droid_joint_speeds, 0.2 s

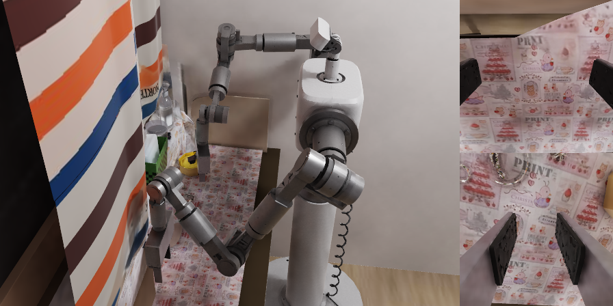R joints 1 102 -20 -78 -89 -76 -106, 451 -84 94, 7 -11 -99, 27 -95 13, 32. L joints -119 -89 105 -108 -13 134 -21, 483 413 96, 2 -1 -100, -1 -100 1, 94. Camera 114 1491 1303, 12 -82 -56, -99 -14 0

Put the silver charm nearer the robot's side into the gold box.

[-0.10, 0.30, 0.03, -0.04, -0.28, 0.25, -0.01, 0.66, 0.00, 0.00, 0.00, 0.00, 0.00, 0.00, 0.00, 0.00]
